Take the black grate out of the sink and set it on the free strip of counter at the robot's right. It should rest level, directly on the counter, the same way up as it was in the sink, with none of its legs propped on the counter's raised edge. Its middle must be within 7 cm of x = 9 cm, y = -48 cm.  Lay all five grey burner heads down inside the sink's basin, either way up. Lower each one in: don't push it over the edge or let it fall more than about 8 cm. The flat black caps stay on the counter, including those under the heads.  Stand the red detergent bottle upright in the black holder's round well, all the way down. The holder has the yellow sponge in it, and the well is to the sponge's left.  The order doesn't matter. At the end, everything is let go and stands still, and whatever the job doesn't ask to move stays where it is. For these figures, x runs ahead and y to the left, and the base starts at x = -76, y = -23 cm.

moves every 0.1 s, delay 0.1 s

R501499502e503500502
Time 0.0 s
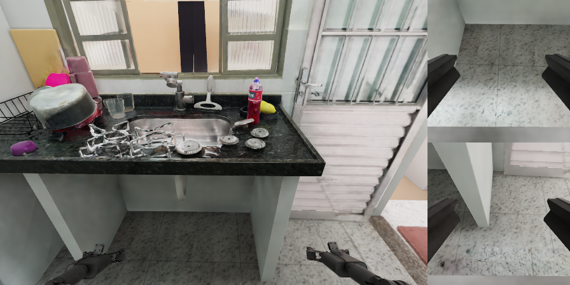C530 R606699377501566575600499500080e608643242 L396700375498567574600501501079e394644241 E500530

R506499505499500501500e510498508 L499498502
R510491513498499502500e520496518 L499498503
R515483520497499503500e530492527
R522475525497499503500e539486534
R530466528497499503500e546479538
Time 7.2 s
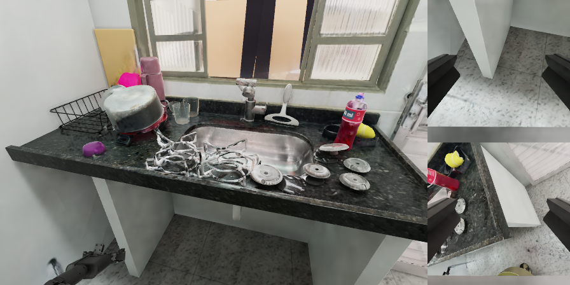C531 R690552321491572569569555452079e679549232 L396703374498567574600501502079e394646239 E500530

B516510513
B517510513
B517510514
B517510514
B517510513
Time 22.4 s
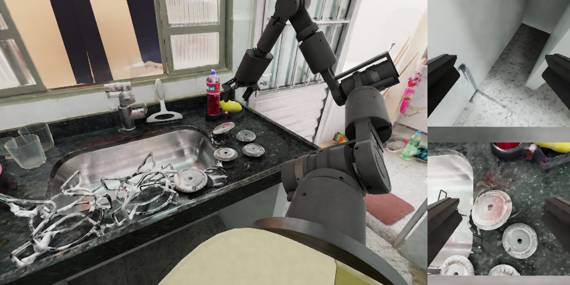C532 R521579435472590534589511545076e592550386 L326702224437567539554501584079e437646147 E443532

R559590429463512472500e498507502
R534542462481505485500e500504501
R506506493496500497500
hold
hold
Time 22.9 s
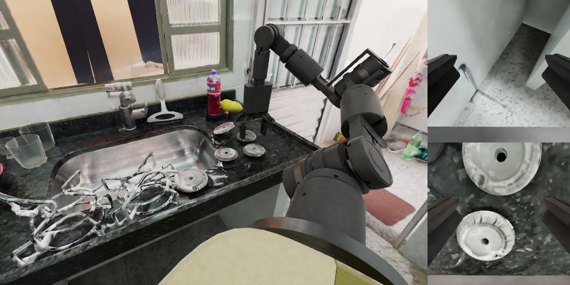C532 R537605416500600500595500532076e591551386 L326702224437567539554501584079e437646147 E443532

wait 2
R499503501e501500499
R496510504e502498499
R495516508e502495498
R496518511e503494498
R498516511e503494498
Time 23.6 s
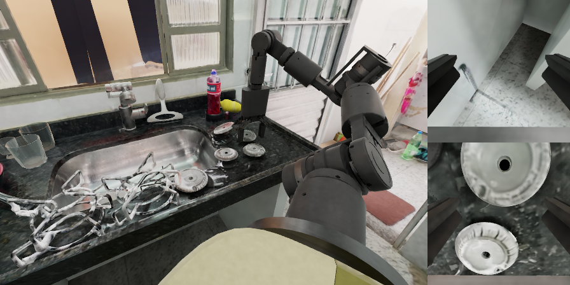C532 R536610418500600500595500532076e591550386 L326702224437567539554501584079e437646147 E443532

R500511508e503495498
R501505503e502498499
hold
hold
hold
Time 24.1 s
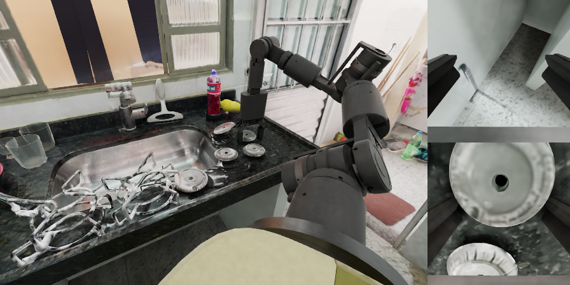C532 R536614421500600500595500532076e592548386 L326702224437567539554501584079e437646147 E443532

hold
R500500500500500500495
R500500500501500500495
R500500500501500500495
R500500500500500500492
R500501500500500500492
R500501500500500500495
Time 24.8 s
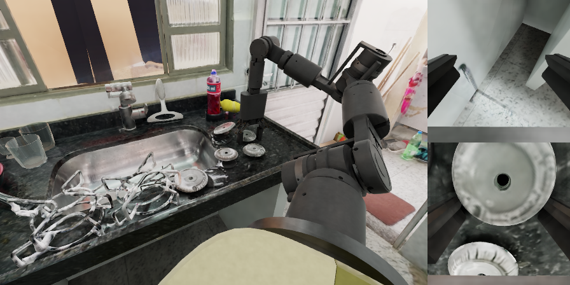C532 R536613420500600500595500533071e592548386 L326702224437567539554501584079e437646147 E443532

R500500500500500500495
R500500500500500500506
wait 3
R501486500
R502472500
R490464493501498503500
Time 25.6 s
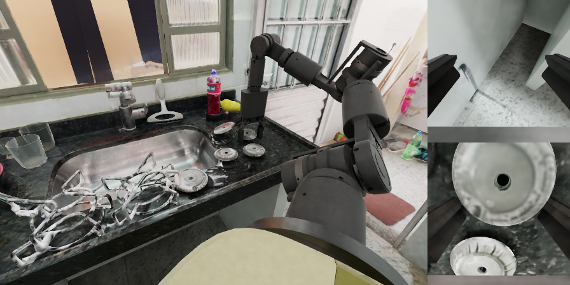C532 R536610420500600500595500532071e591547386 L326702224437567539554501584079e437646147 E443532

R477461487502497506500
R468464484503495509500
R463468483504493510500
R461470483504493511500
R460471483504493512500
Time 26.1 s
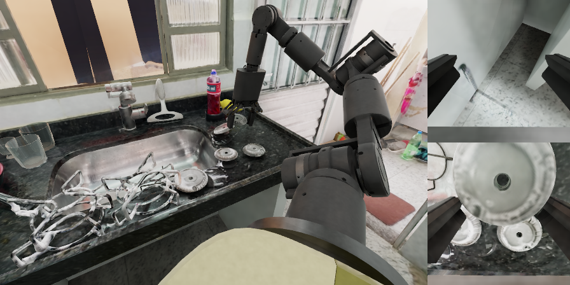C532 R521591413486599504591511540071e588541386 L326702224437567539554501584079e437646147 E443532

R460471484504493512500
R459470486504492511500
R477483492502495506500
R495497498
hold
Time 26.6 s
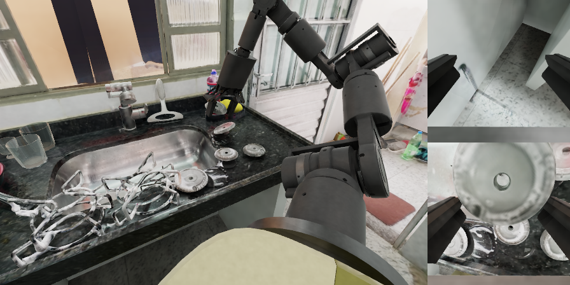C532 R504577407468594508582524551071e585537385 L326702224437567539554501584079e437646148 E443532

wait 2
R497503500e498499500
R489511498500498498500e494495501
R479523496499495496500e487490502
R471536493499493494500e480486503
R468548490498493493500e475485503
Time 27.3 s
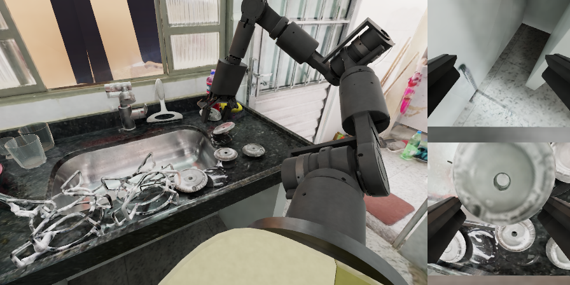C532 R498585406472596506581521555071e581534386 L326702224437567539554501584079e437646147 E443532

R468558488498492493500e470484503
R472567486497492492500e465484503
R480573486497493491500e460486503
R488576487498495491500e457488502
R495574490499496492500e457491501
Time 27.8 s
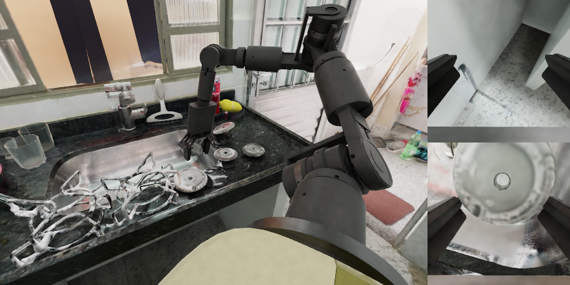C532 R483620399485599498575512565071e564526388 L326702224437567539554501584079e437646147 E443532

R503570493500497493500e457494499
R509563498501498494500e460498499
R511553500501498494500e463500498
R511542502502498495500e468502498
R509530503502499497500e477502498
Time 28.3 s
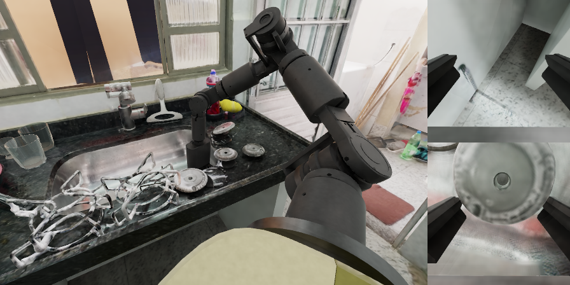C532 R486653397498600498573503568071e543524387 L326702224437567539554501584079e437646147 E443532

R505517503e487501498
R503507501e495501499
hold
hold
hold
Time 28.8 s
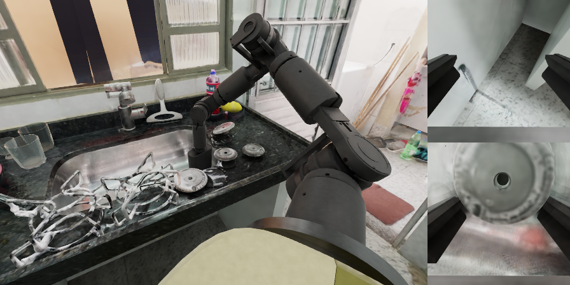C532 R487659398499600499573501568071e538524387 L326702224437567539554501584079e437646147 E443532

hold
R500500500500500500514
R500500500500500500507
R500501500500500500506
hold
hold
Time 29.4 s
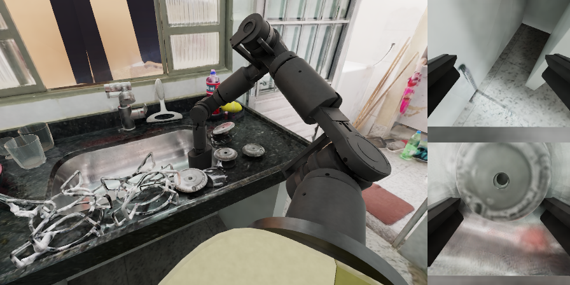C532 R487659398499600499573501568075e538523387 L326702224437567539554501584079e437646147 E443532

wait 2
R501485499
R503471497
R495459497
R486450499501501501500
R485447502501504503500
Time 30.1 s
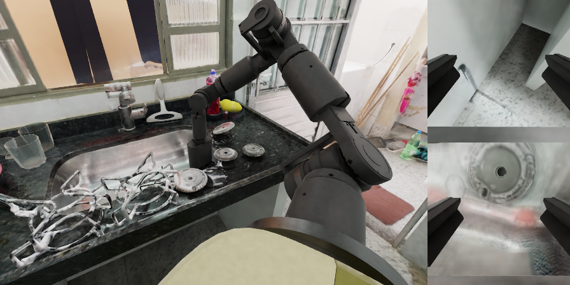C532 R487646397500600500573500568075e542517383 L326702224437567539554501584079e437646147 E443532

R488447502501506504500
R492446503501506505500
R496446505501506505500
R500446506501507504500
R503446506501507504500
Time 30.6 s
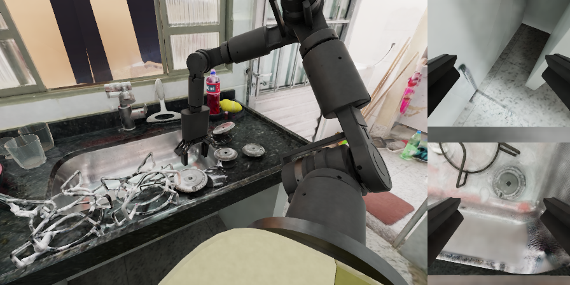C532 R482617399492600502579505561075e551507376 L326702224437567539554501584079e437646147 E443532

R502470503500503503500
R500493500
hold
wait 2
R516496509501503499500e511501500
R554490526501509497500e539506501
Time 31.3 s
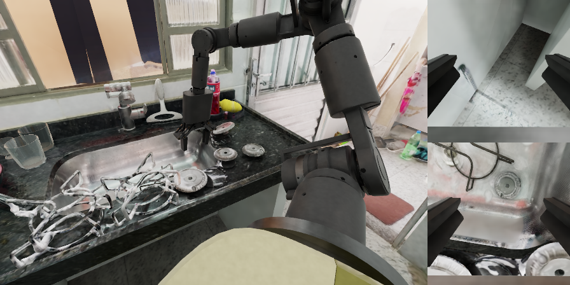C532 R484605401489599503582507556075e559505373 L326702224437567539554501584079e437646147 E443532

R592489536500515495500e566516502
R608497530498517494500e576528501
R596507515496515495500e567533500
R561510504496510497500e543527500
R522505501498504499500e516512500
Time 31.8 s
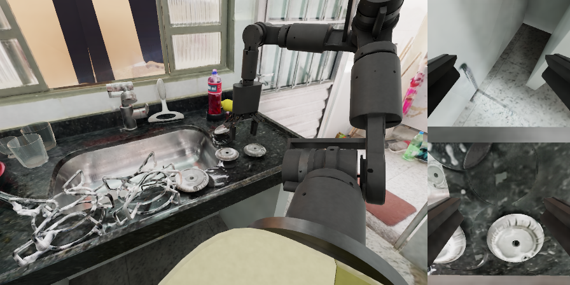C532 R530604413500600501594500534075e587514373 L326702225438567540555501584079e437646148 E443532

R503501500
hold
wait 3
R502510493e508513504
R504526484e519536512
R502527485e519540512
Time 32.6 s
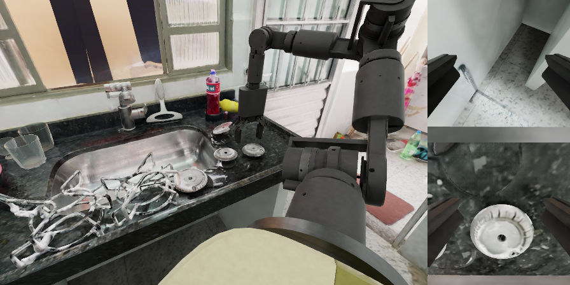C532 R533608410500600500595500532075e592520374 L326702224437567539554501584079e437646147 E443532

R501514493e508521506
R499503499
hold
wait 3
R500500500500500500495
R500500500500500500495
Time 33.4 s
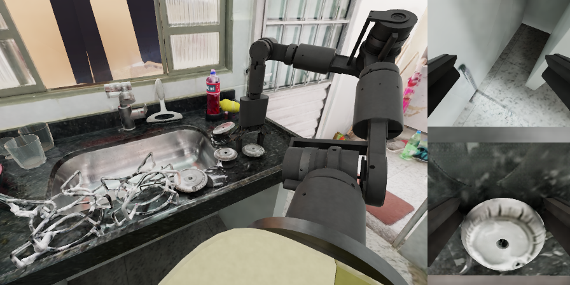C532 R533614408500600500595500532075e596529377 L326702224437567539554501584079e437646147 E443532

R500500500500500500495
R500500500500500500492
R500500500500500500495
R500500500500500500495
R500500500500500500506
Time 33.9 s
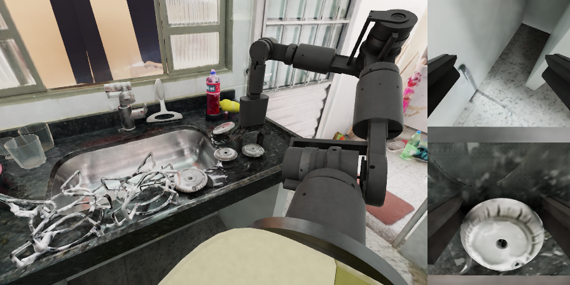C532 R533613408500600500595500532072e596528377 L326702224437567539554501584079e437646147 E443532

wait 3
R500486500
R500471500
R485465504501499500500
R470464509502498500500
R462467511503494500500
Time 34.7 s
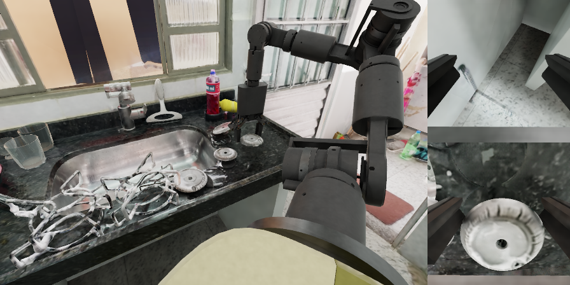C532 R529601409500600501595500532072e590522376 L326702224437567539554501584079e437646147 E443532

R460469512505492499500
R459470513506491498500
R458470514506491498500
R459470514506491499500
R459470514507490499500
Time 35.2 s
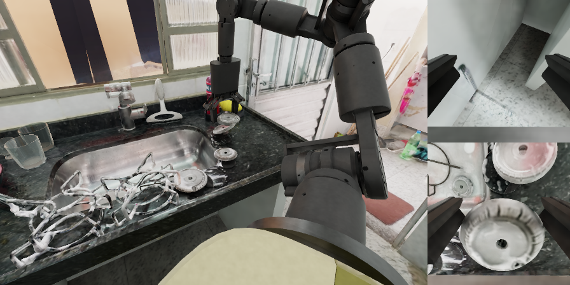C532 R508584417501599511588494547072e568509376 L326702224437567539554501584079e437646147 E443532

R458470514507491499500
R458470515506491499500
R477484508503495499500
R495498501
hold
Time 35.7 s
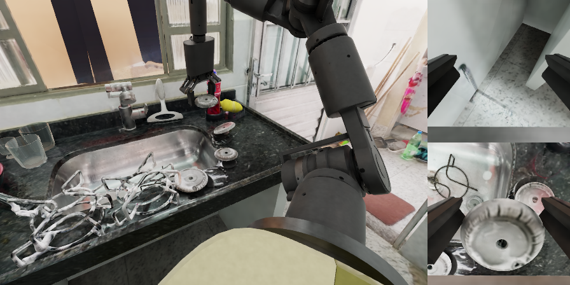C532 R489571423499598520580488558072e548505373 L326702224437567539554501584079e437646147 E443532

hold
hold
R496506502e498502502
R486523508500498500500e491509508
R474545515499496501500e483518515
R467566518497495501500e477528521
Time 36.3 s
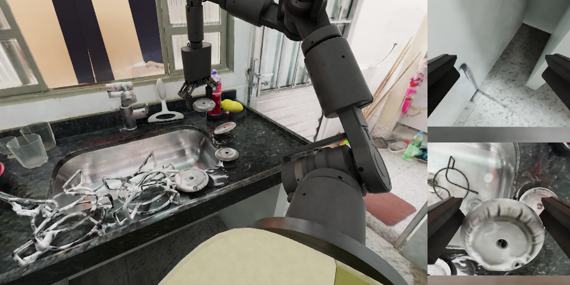C532 R486578426499598520580488559072e546508376 L326702224437567539554501584079e437646147 E443532

R465583519497495501500e474537524
R468596517496495501500e475543525
R473602513496495502500e478547523
R481601509497496502500e483548520
R490595504497497501500e487547516
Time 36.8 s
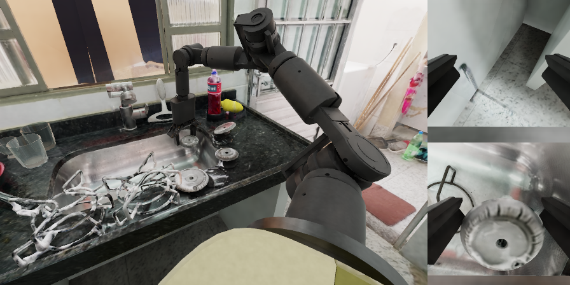C532 R469625435494599515574495567072e534528387 L326702224437567539554501584079e437646147 E443532

R497582501498499501500e492541512
R502561500499499501500e496531508
R503536499e498519504
R501514499e499508502
R500503500
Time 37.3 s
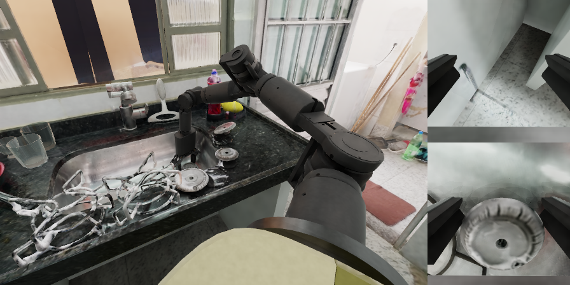C532 R467657435492599511572498569072e530545392 L326702224437567539554501584079e437646147 E443532

hold
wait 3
R500500500500500500514
R500500500500500500505
hold
hold
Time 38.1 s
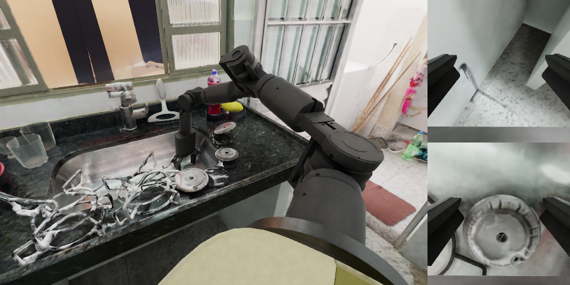C532 R467658435492599511572498569074e530545393 L326702224437567539554501584079e437646147 E443532

hold
hold
R498486502
R496471503
R493467497498495503500
R489468490496489506500
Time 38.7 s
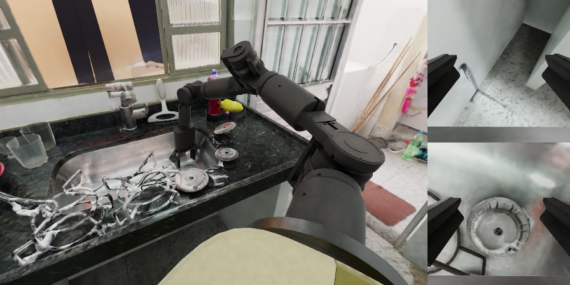C532 R466650436491599511571498570075e531542392 L326702224437567539554501584079e437646147 E443532

R487472490495487508500
R485476491495486508500
R491487494497493505500
R498497498
hold
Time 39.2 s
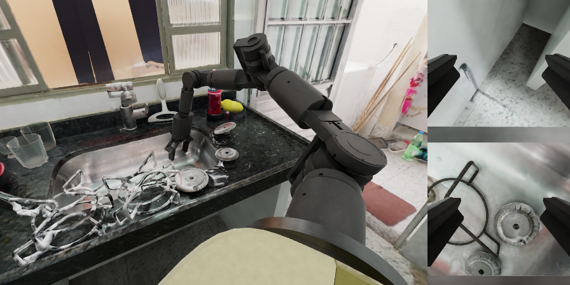C532 R460638432479598502555511583075e535540392 L326702224437567539554501584079e437646147 E443532

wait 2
R495505483501489498500e496500499
R485511446504465494500e489501497
R479511424507449492500e484501495
R482505441506458495500e486501496
R493501478503483499500e495500498
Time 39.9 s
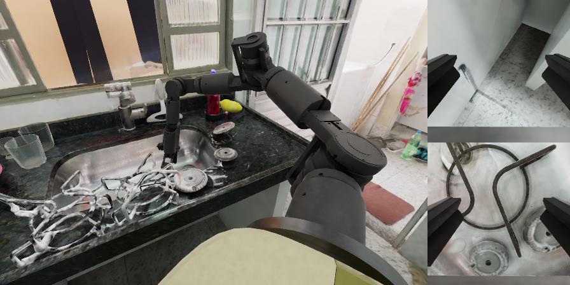C532 R454641410486599499507502600075e532540391 L326702224437567539554501584079e437646147 E443532

R499500497
hold
hold
hold
R500512501e498510502
R499531503500501500500e498527506
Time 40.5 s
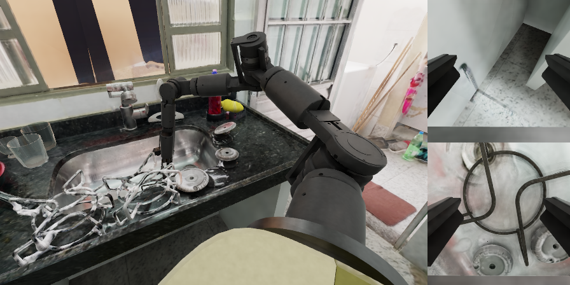C532 R453642406487599500498500600075e531541391 L326702224437567539554501584079e437646147 E443532

R500534504e498530506
R501518502e499516503
R501504500
hold
hold
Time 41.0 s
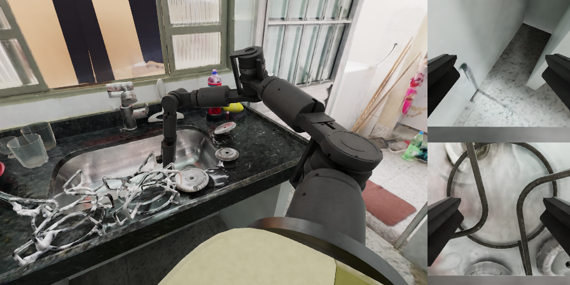C532 R453652407487599500499500600075e530549393 L326702224437567539554501584079e437646147 E443532

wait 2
R500501500500501500460
R500501500500501500460
R500500500500500500460
R500500500500500500460
R500500500500500500460
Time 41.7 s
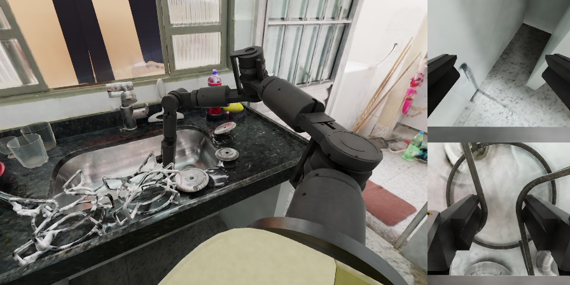C532 R453652407487599500499500600041e531549393 L326702224437567539554501584079e437646147 E443532

R500500500500500500460
R500501500500500500460
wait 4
R500485500
R500470500
R501458500
R504450500
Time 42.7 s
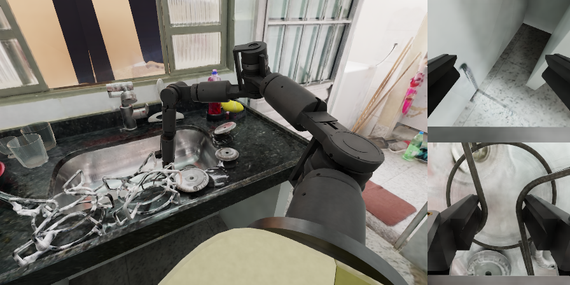C532 R454644408488599500499500600041e532545393 L326702224437567539554501584079e437646147 E443532

R510448500500496500490
R514449500500491500490
R519451500500488501490
R523452499500485501490
R526454499500484501490
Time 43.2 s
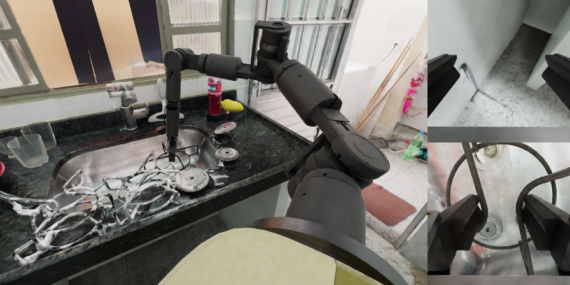C532 R461617407488599498484500599041e539534391 L326702224437567539554501584079e437646147 E443532

R528456499500484501490
R531458499500484501490
R533459498500484501490
R535460497500484501490
R536461496500484501490
